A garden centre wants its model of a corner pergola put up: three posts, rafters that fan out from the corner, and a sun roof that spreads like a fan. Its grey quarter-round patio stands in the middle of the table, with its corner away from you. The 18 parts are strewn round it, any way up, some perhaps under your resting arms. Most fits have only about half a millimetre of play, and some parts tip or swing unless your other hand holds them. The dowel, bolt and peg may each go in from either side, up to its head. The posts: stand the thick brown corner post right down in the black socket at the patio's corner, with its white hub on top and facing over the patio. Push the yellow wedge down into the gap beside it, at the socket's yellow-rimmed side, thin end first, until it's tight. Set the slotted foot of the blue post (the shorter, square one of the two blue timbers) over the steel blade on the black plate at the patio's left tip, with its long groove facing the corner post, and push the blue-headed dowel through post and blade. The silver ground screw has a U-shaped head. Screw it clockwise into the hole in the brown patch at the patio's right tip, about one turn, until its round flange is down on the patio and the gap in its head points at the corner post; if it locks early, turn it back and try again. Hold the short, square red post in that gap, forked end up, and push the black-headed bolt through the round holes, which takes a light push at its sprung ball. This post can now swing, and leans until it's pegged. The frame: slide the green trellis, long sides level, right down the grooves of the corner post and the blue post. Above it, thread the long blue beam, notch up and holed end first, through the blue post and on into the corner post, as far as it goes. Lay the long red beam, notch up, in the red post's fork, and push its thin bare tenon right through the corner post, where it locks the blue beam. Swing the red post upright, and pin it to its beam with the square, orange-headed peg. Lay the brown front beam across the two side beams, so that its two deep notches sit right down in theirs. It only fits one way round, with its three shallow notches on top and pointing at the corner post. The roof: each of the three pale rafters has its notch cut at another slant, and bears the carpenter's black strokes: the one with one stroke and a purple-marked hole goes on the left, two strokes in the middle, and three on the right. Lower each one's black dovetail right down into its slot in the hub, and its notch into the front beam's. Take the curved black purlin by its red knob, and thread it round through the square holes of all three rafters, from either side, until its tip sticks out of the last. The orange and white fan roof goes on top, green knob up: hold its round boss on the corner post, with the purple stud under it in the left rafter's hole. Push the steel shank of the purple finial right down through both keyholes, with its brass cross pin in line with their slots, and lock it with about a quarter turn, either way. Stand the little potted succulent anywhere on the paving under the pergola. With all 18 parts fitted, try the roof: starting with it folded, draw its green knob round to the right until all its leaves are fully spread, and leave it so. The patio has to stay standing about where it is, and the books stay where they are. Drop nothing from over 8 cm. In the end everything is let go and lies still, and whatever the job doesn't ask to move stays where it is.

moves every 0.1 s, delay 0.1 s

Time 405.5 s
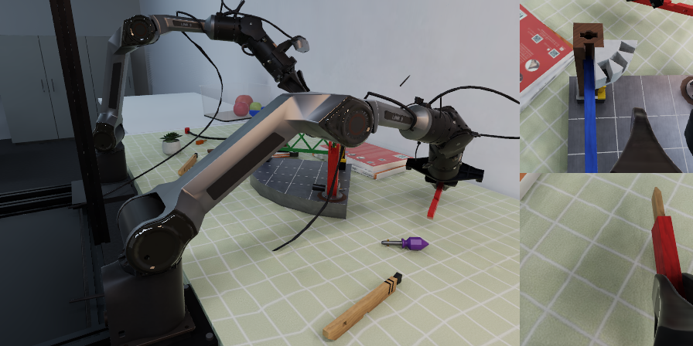C520 R601578438537571560585499448009 L529530463567568468464491407029

R470463512501495500491 L489491466491496487500
R469466509500496500491 L490493467491493488500
R468466508500496500491 L492495469492491489500
R467465507501496500491 L493496471492490490500
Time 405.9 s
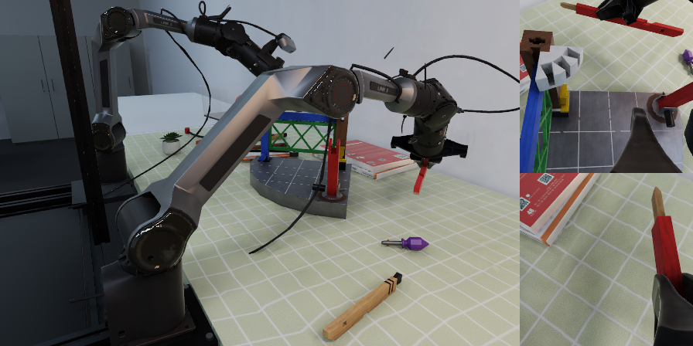C520 R592567442534571562588500452009 L523528451575556465466487407029

R467466506501496500491 L494497473493490491500
R466467505501496500491 L493497473492489491500
R464468504501496500491 L492496474492489491500
R463470503500495500491 L491495475492489491500
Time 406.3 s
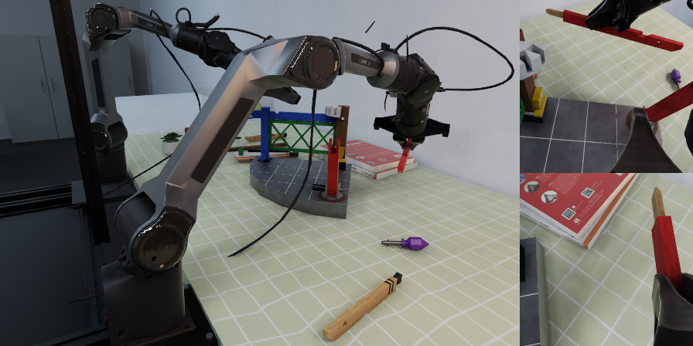C520 R582557444531570564590500457009 L520528442583546469474484405029

R461471501500495501491 L488493476491490490500
R460473500500495501491 L485492477490491490500
R461475498500496500491 L484491477490492489500
R460478497500496500491 L482488478490494488500
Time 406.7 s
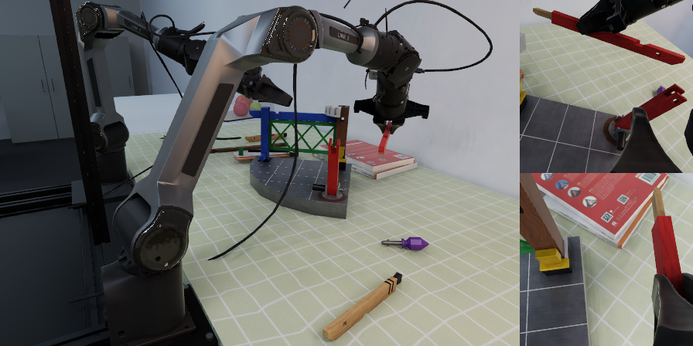C520 R569548445526570566593501462010 L515527433590536474482477404029

R458479495500495500491 L479486479490495487500
R459480495500495500491 L478486480489495487500
R461483493500495499491 L486489487493496490500
R465486493500496499491 L494492494496497494500
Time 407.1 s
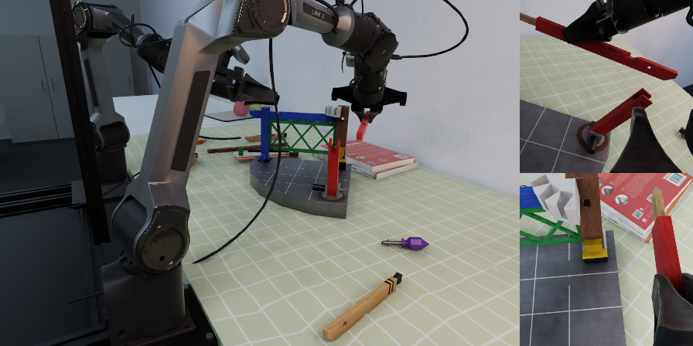C520 R556542444522571567594501467010 L508524426594522476483470406029

R470489493499496499491 L499494499498498497500
R477491495500497499491 L500496501
R481492495 L500498500
R484493495 L500498499
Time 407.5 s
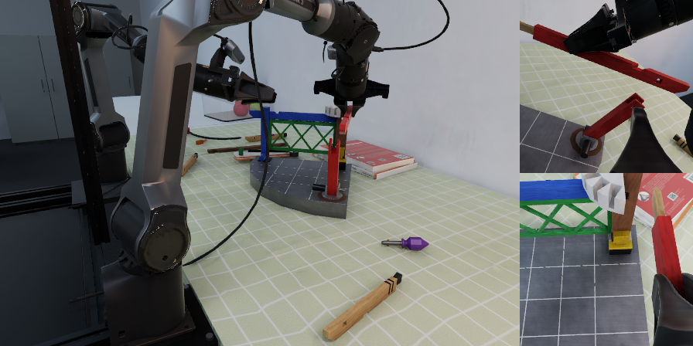C520 R547539443520571567596501471010 L507523425595519477484468407029

R489497496500499499491
R494501497 L500498499
R496504497 L500498500
R497505498
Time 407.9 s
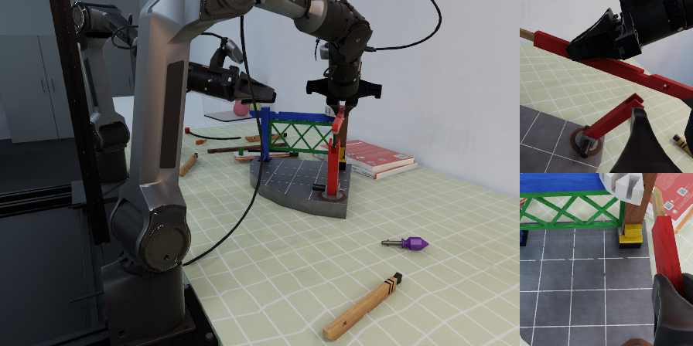C520 R543540442518572567596501473010 L507523425595519477484468407029

R497503499
R498500500
R499496500 L501498500
R500495500
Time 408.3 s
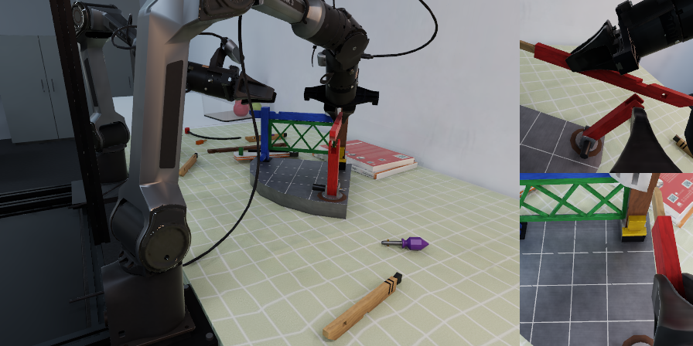C520 R542542441518573566596501473010 L507522425596519477484468407029

R500494500
R500494500
R500494500
R500494500
R500494500
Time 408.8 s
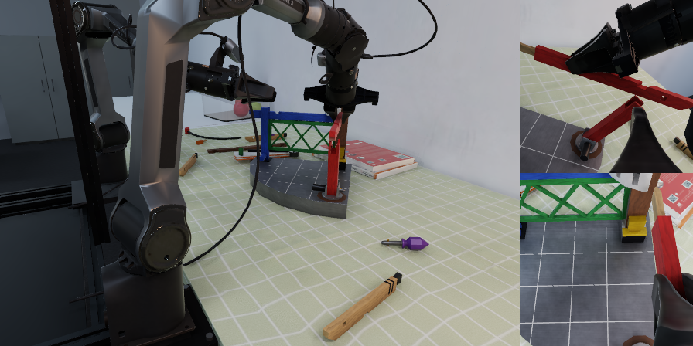C520 R542542442518572567596501473010 L507522426596518477484468407029

R500496500
R500498499
hold
hold
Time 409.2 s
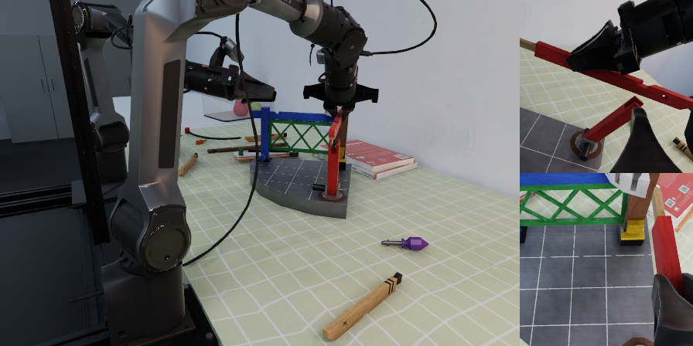C520 R542541442519571567596500472010 L507522425596518478484468407029

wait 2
R501501500
R501503500500499499491
R501504500
R501505500501500500491
R502504500
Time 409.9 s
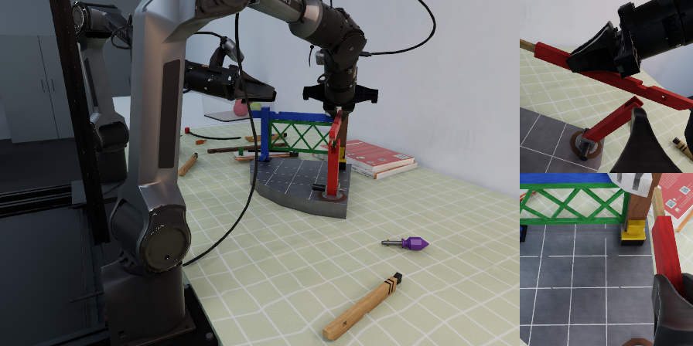C520 R542541442519571568596499473010 L507522425596518478484468407029

R502503499
R502502499
R502502499
R502502499
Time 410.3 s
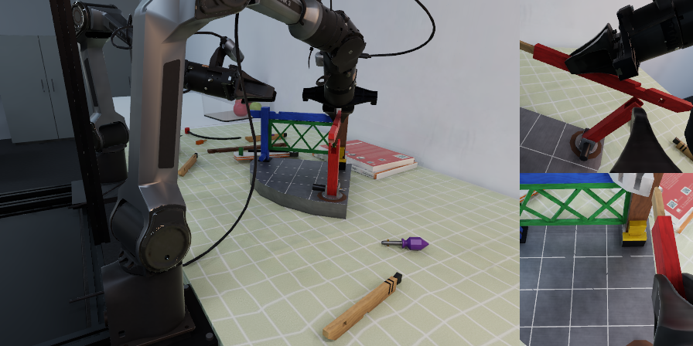C520 R541542442519570569596500473010 L507522425596518478484468407029

R502502499
R502502499
R502502499
R502502499
R501502499
R501502499
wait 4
R500503500
R500505500
R501506500
R501507500
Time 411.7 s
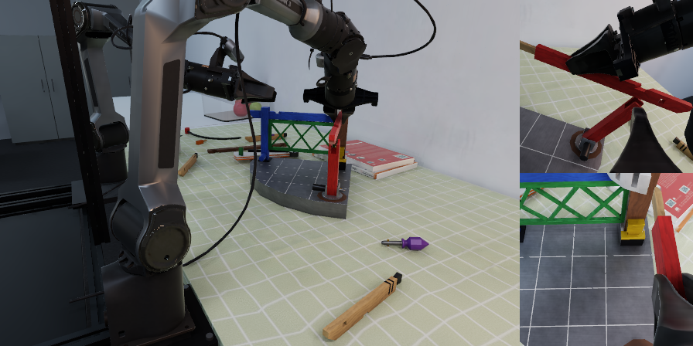C520 R542543442520570568596500473010 L507522425596518478484468407029

R501507500
R500508501
R500509501
R500509501
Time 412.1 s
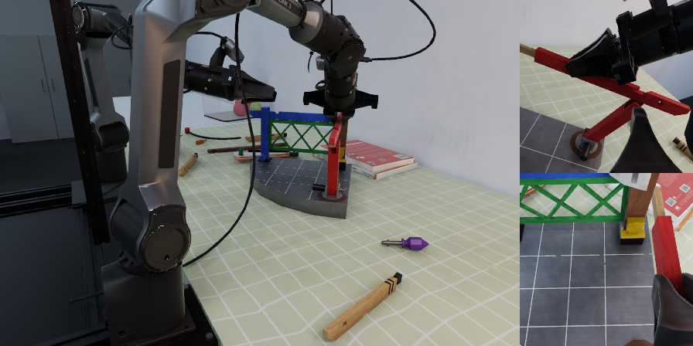C520 R542544441520570569596500473010 L507522425596518478484468407029

R500507501
R500505501
R499504501
R499503501
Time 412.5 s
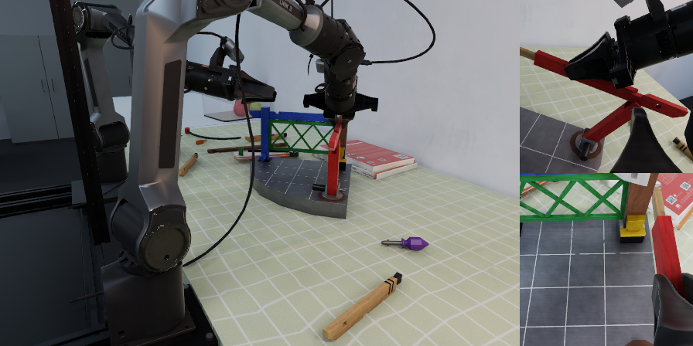C520 R542545441520570569596500472010 L507522425596518478484468407029

R500503501
R499503501
R499503501
R499503501
R499503501
R499503501
R499502501
R500502501
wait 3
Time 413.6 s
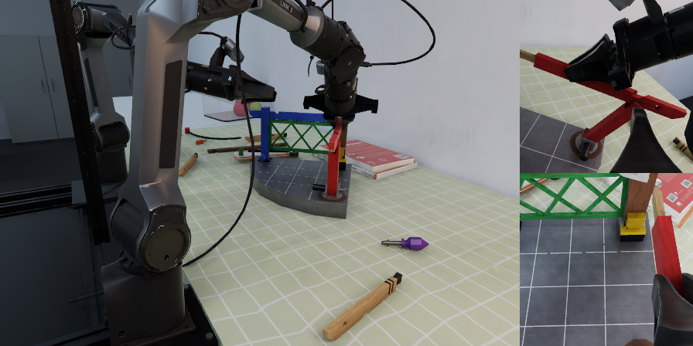C520 R542546441520570568596500472010 L507522425596518478484468407029

hold
R499502501
R500505501
R500507500499499500491
R500508500
R500506500
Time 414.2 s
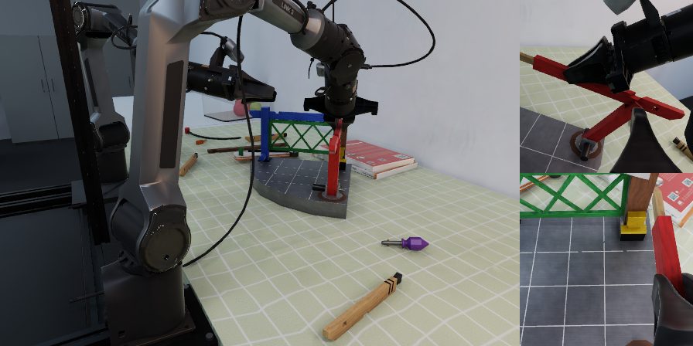C520 R542547442519570568596500473010 L507522425596518478484468407029

R500504500
R499502500
hold
hold
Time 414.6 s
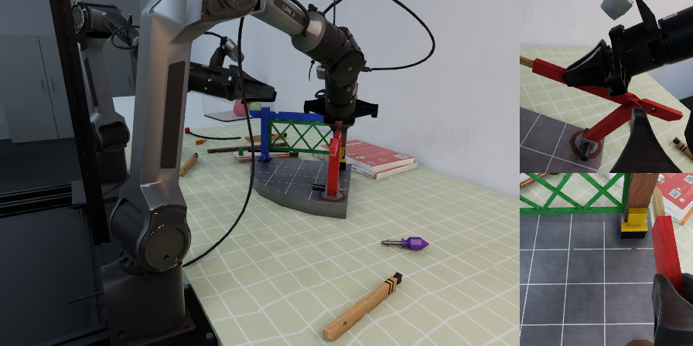C520 R542548442519571568596500473010 L507522425596518478484468407029

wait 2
R501499505
R502499510
R503498509
R504496510
R504496509
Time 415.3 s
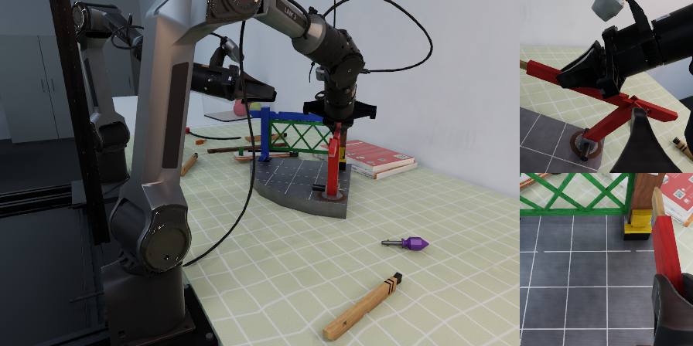C520 R542549444518571568597500474010 L507522425596518478484468407029

R504496510
R504496510
R504496510
R504496510
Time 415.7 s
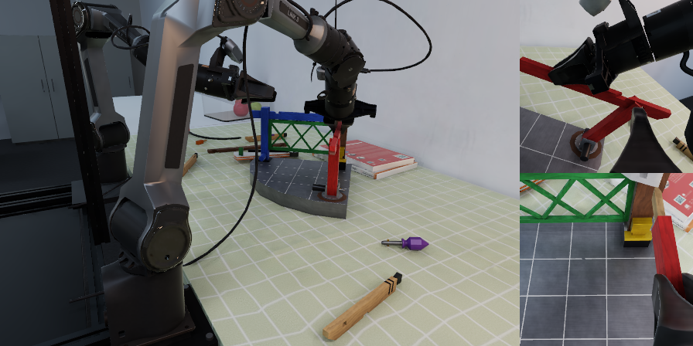C520 R543549447518571568596500474010 L507522425596518478484468407029

R503496508
R502497505
R501497502
R501496501
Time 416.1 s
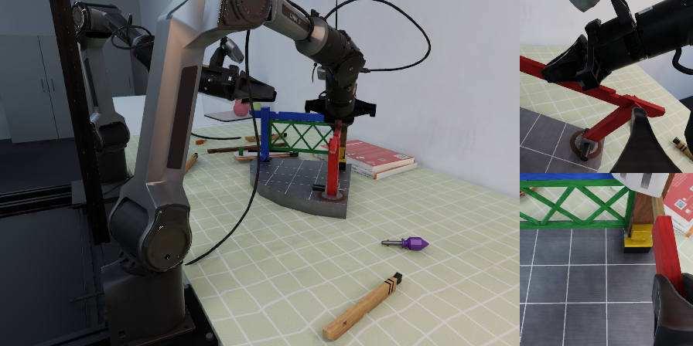C520 R544549449518571568596500474010 L507522425596518478484468407029

R501496501
R501496501
R501496501
R501496501
R501497501
R500498501
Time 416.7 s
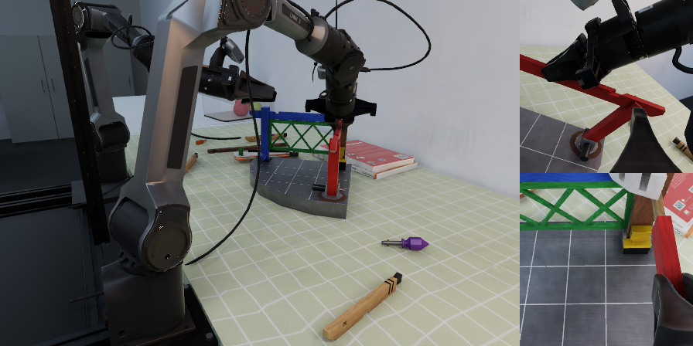C520 R544549449519571568596500473010 L507522425596518478484468407029

hold
hold
hold
R500500501
R500500502501499500491
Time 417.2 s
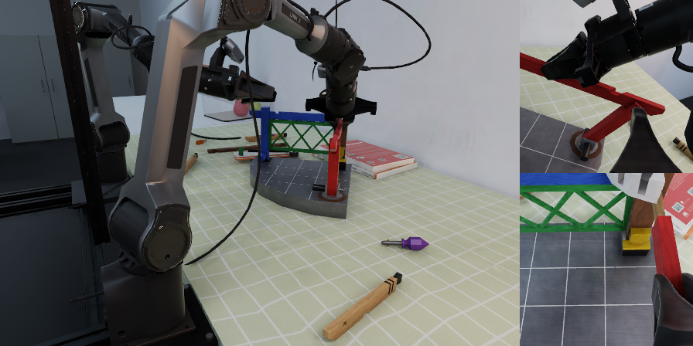C520 R544548449519571568596499473010 L507522425596518478484468407029

R500500502
hold
hold
hold
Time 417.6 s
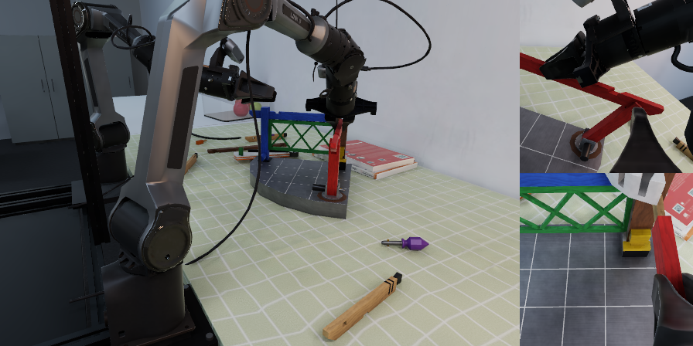C520 R544548449519571568596500473010 L507522425596518478484468407029

hold
hold
hold
hold
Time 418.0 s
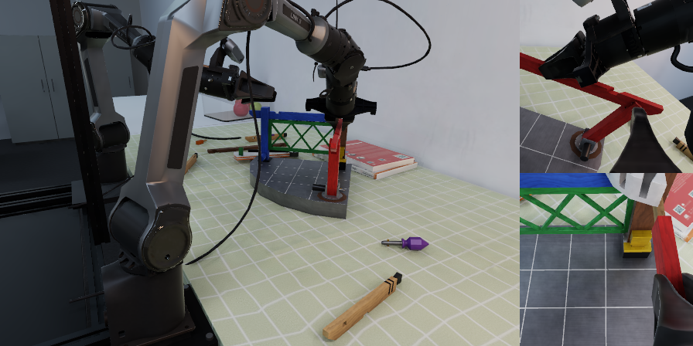C520 R544548450519570568596500474010 L507522425596518478484468407029

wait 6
R500500501
R501499503
R501499504
R501500504
R500501504
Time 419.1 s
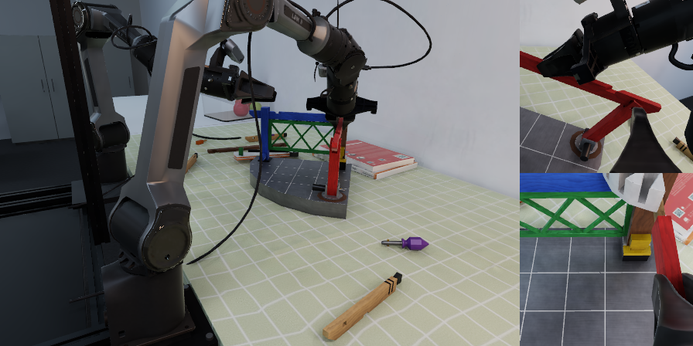C520 R545548451519570569597500474010 L507522425596518478484468407029

R499501505
R499501505
R499501505
R499500505
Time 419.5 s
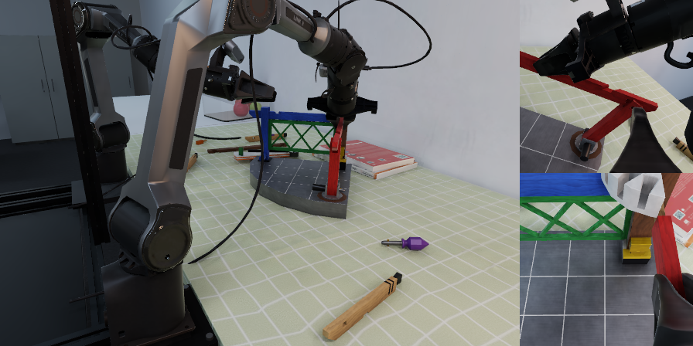C520 R545548452519570569597500474010 L507522425596518478484468407029

R499500505
R500500505
R500500505
R500499504
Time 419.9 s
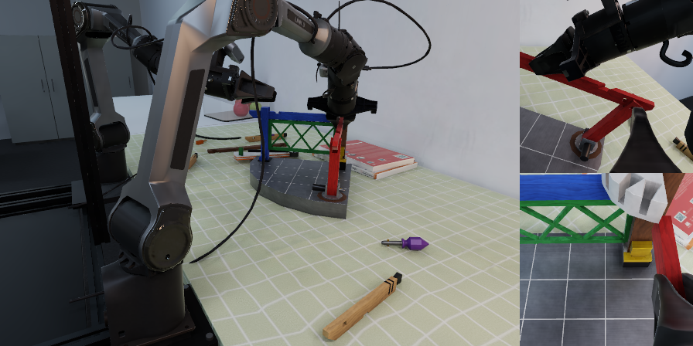C520 R545548453519570569597500474010 L507522425596518478484468407029

R499500502
hold
hold
hold
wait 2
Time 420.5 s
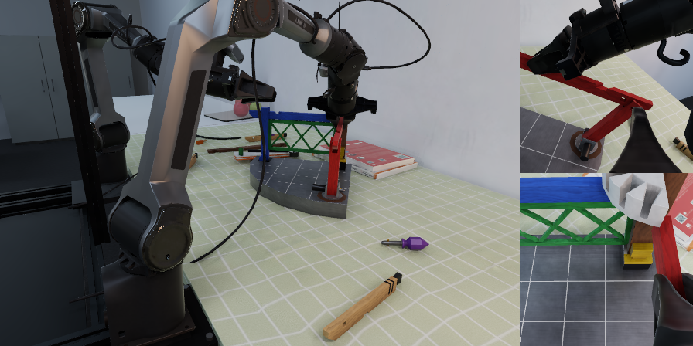C520 R545548454518570569597500474010 L507522425596518478484468407029

hold
hold
hold
R501499504
R502499508
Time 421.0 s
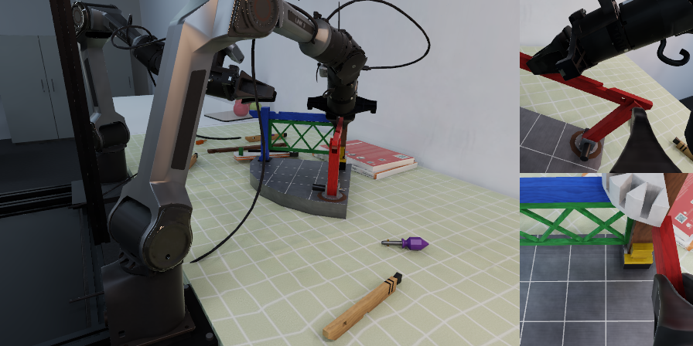C520 R545548454519570568597500474010 L507522425596518478484468407029

R503499510
R503499510
R502499508
R502499508
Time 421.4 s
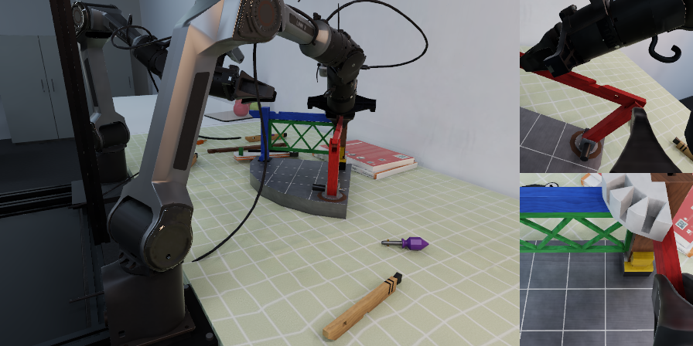C520 R546548457519570568597499474010 L507522425596518478484468407029

R502499508
R502499508
R501500505
R500500502
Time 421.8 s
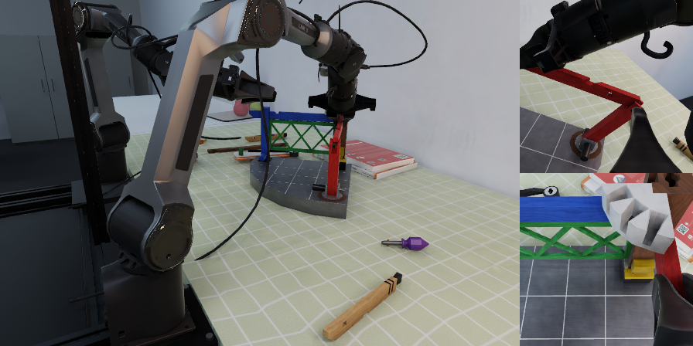C520 R547548459519571568597499474010 L507522425596518478484468407029

R501500502
R501500502
R501500502
R501500502
R501500502
R500500502
hold
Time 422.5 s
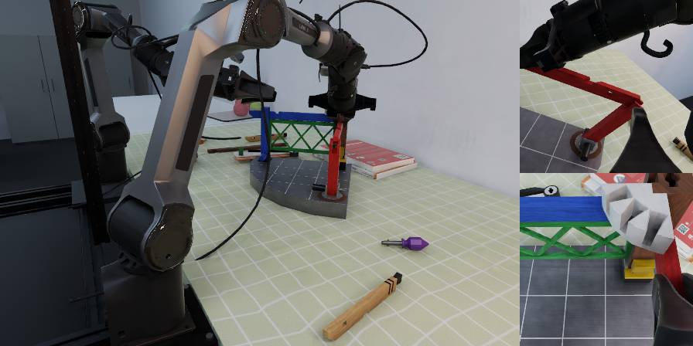C520 R547548459519571568597499474010 L507522425596518478484468407029

hold
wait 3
R501499500500501500521 L508507496507501500500
R501499498500500499521 L517514492514501500500
R501499498500500500515 L523521489519501500500
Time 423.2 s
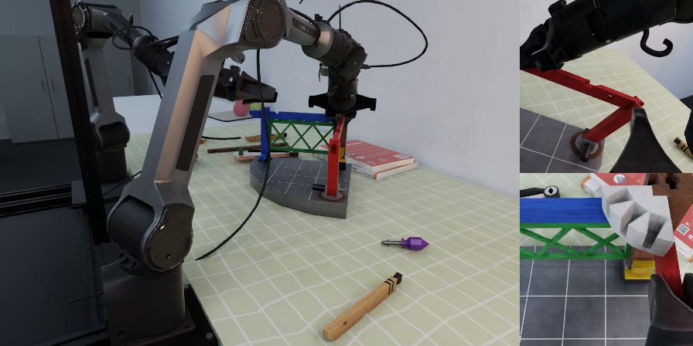C520 R547548459519571568597499474014 L508522425596518478484469406029

R500499497 L524523489521501500500
R500496493 L524524490522501500500
R499492489 L523524491522502499500
R497485481 L523525491522502499500
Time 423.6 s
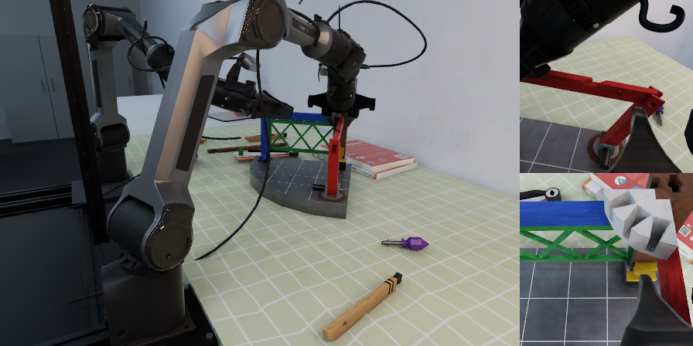C520 R547548460519571568597500474029 L517532420595524481482493402029

R494479474 L522526491521502500500
R494476465498503500500 L519524492519502500500
R496477458497506501500 L516522494517502500500
R497480456497508501500 L514518495515502500500
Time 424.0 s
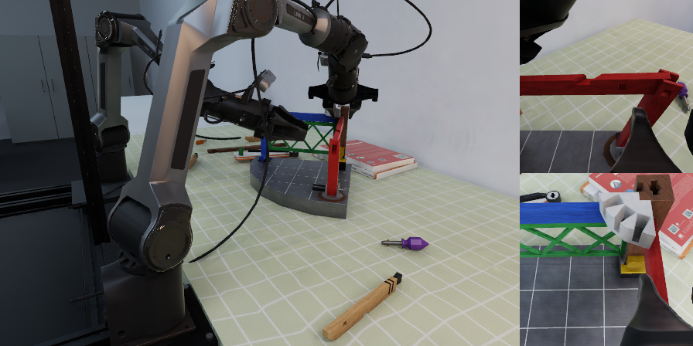C520 R546541454521570569596499472029 L523542417594528484479515403029

R497483453496510502500 L513518495514502500500
R496484452496511502500 L513519496514502500500
R495485452496511502500 L512520496514502501500
R494487451496511502500 L508513497510501500500
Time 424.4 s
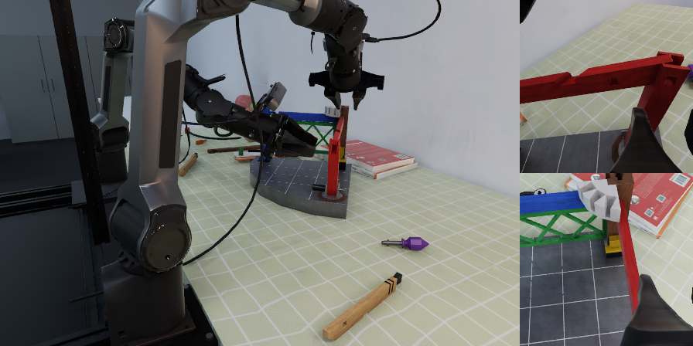C520 R546534441527571565592500461029 L528550415594531486476530408029

R493489450496512502500 L504505499505500500500
R492490452496511502500
R493494464497508502500 L501497501
R493497468497507502500 L500498501
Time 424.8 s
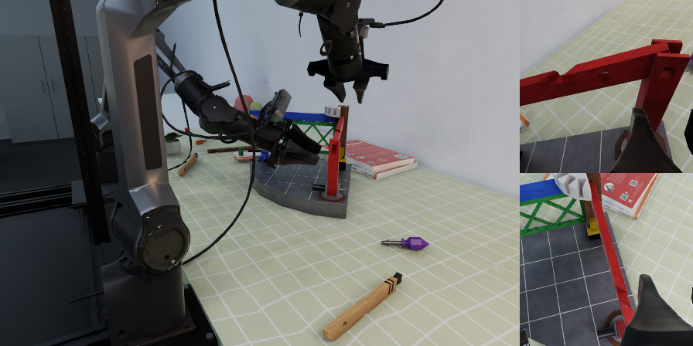C520 R545529428535572560587500450029 L529553414594533487475536410029

R493499471497506502500
R493500471497506501500
R493500474497506501500
R494500478497505501500
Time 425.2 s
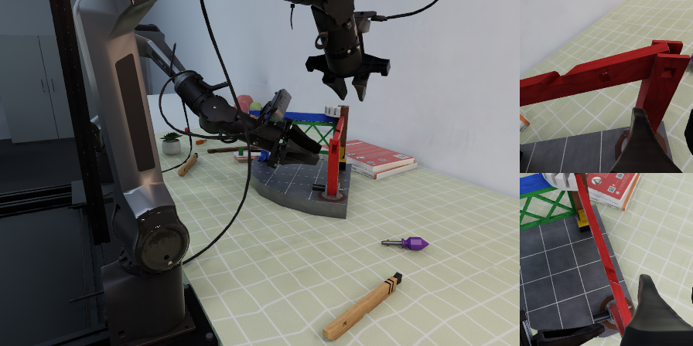C520 R543527421538573557583500445029 L529553414594533487475536410029

R495501480497504501500
R495501481497503501500
R494502482497503501500
R494502482497503501500
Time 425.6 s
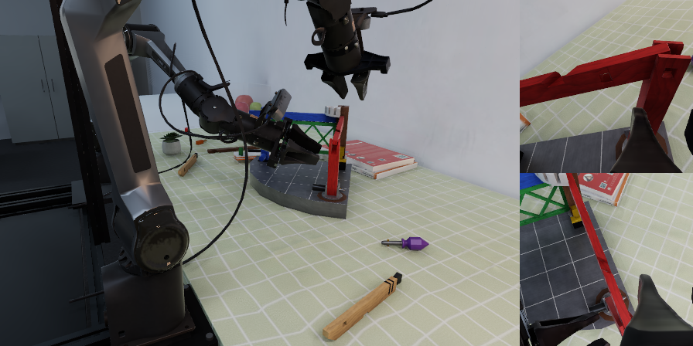C520 R543526418540573555581500441029 L529553414594532487475536410029

R495502483497503501500
R496502485498502501500
R496503488498502501500
R496504490497501501500
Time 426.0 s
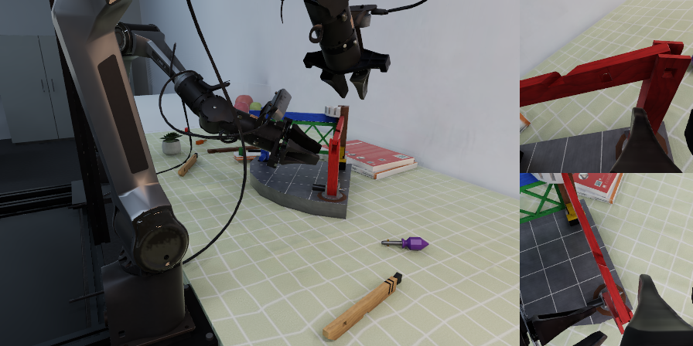C520 R542525415541573554580500440029 L529553414594532487475536410029

R496503492
R496503492
R496503492
R496503493
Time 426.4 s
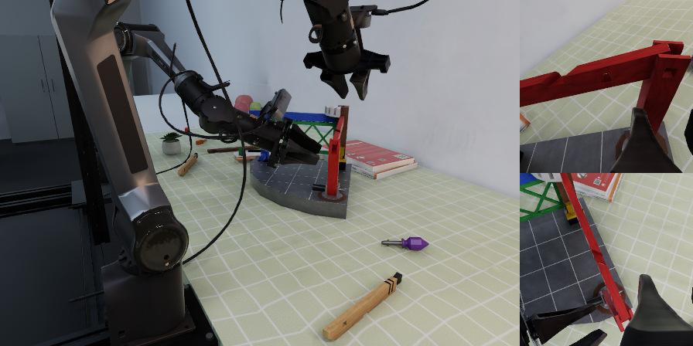C520 R542526415541574554579500439029 L529553414594532487475536410029

R496503493
R496502493
R496502493
R496502493
R496502493
R496502493
R497502494
R498502495
R499502497
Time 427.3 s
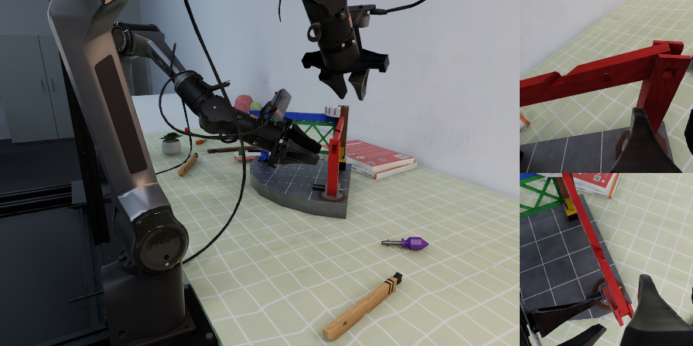C520 R541526414541575553579499439029 L529553414594532487475536410029

R500502498
hold
hold
hold
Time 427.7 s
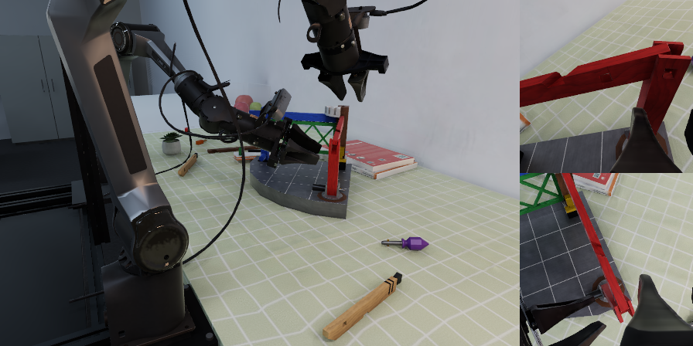C520 R541526413541575552579499439029 L529553414594532487475536410029

hold
L509502499
L517505499
L523507498
L526512497
L521512500497501503500
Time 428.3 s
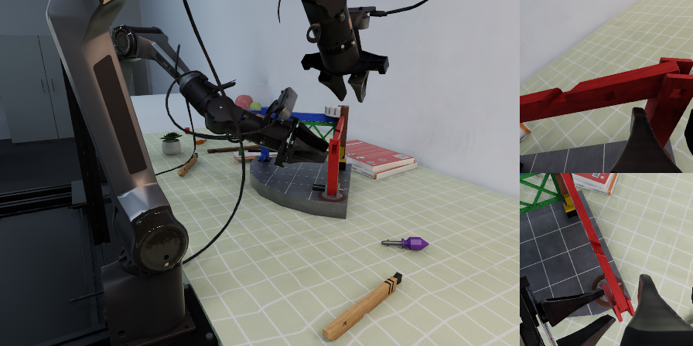C520 R541526413541575552579499439029 L534552414594530488477536410029

L516510503493502504500
L513508508488502505500
L510505510486502505500
L506504507489501504500
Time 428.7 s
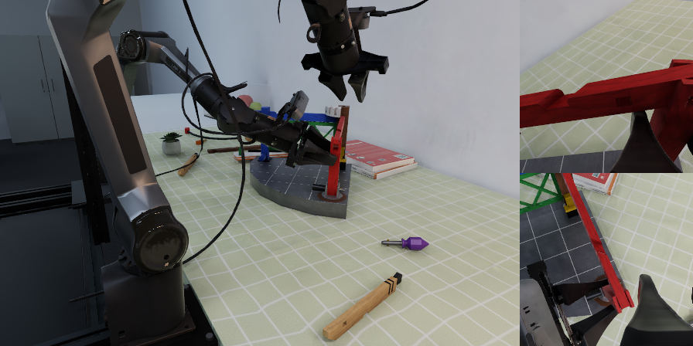C520 R541526413541575552579499439029 L538553416593532485475528407029

L504503506489501504500
L503502506489501503500
L503502506489502504500
L502502508489502504500
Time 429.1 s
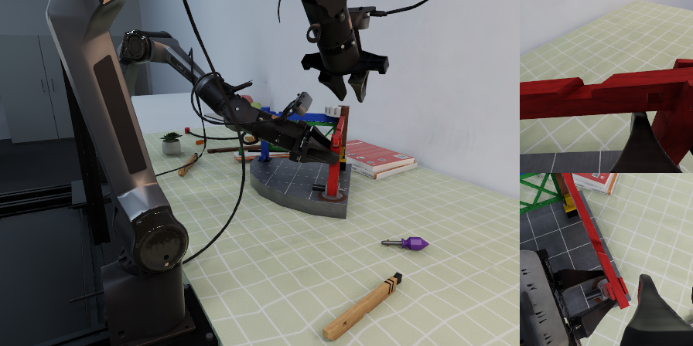C520 R541526413541575552579499439029 L540553418592533480474515405029

L502502508489501504500
L501502507489501504500
L501502505493501503500
L500502503496501503500
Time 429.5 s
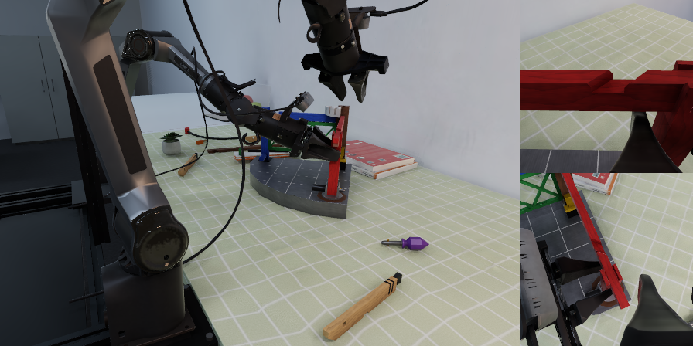C520 R541526413541575552579499439029 L541553420591533476474503404029

L499503501
L499503501
L500503501
L500503501
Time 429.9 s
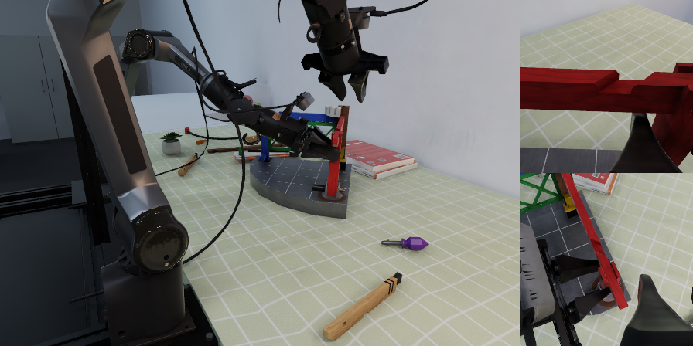C520 R541526413541575552579499439029 L541552421591533475473500404029

L500503501
L500503502
L500502502
L500502501
hold
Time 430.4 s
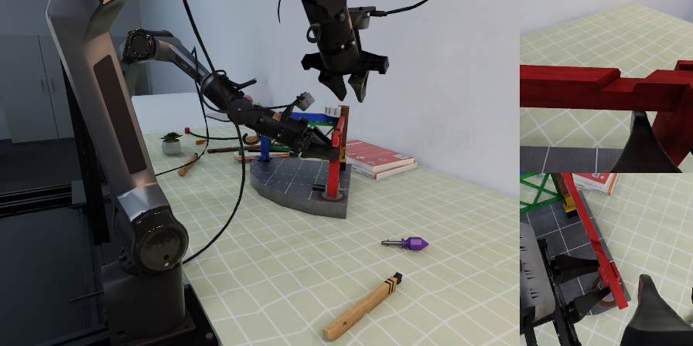C520 R541526413541575552579499439029 L541553421591534475473500404029

hold
hold
hold
hold
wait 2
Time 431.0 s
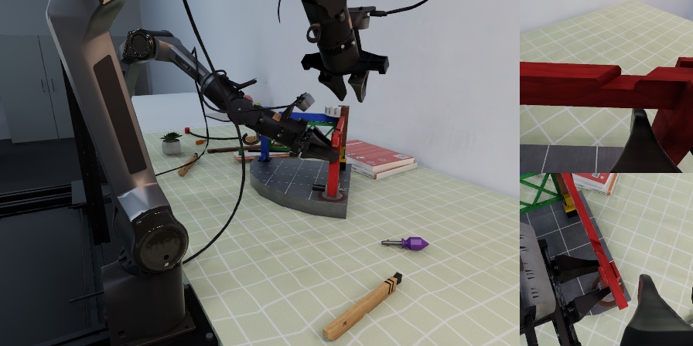C520 R541526413541575552579499439029 L541553421590535475473500404029

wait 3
L494498499
L488496497
L478493501
L472491505
